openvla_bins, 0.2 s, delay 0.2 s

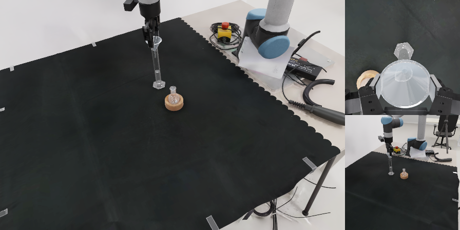R -75 -300 900, 4 64 77, 25 -75 61, 57. Camera 720, -5 -65 -76

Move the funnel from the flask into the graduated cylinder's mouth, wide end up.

128 128 128 128 128 128 254
